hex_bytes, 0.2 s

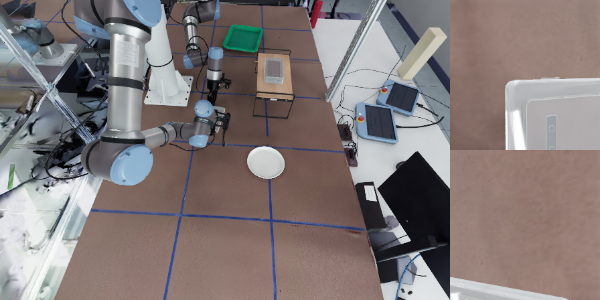R -51 966 806, 10 90 41, -21 43 -88, 50. L -72 967 953, -10 91 -41, -21 -42 -88, 49. Camera 991, 1 83 56, 100 -1 0

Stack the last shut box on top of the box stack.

7FA7BB7778008008006FC7FE83777A7F87FA7FE720
